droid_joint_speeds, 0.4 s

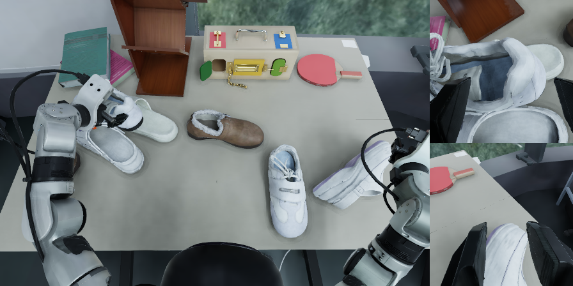R joints -43 -51 -32 8 31 67 -4, 375 -416 196, 84 -41 -36, -44 -90 0, 34. L joints -83 63 -43 46 -27 39 -54, 436 283 188, 69 -23 -69, -50 -84 -22, 68. Camera 89 6 688, 47 3 -88, 7 -100 0

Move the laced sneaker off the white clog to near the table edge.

[0.00, 0.00, 0.00, 0.00, 0.00, -0.01, 0.00, 0.57, 0.00, -0.03, -0.02, -0.01, 0.01, 0.01, 0.02, 0.15]
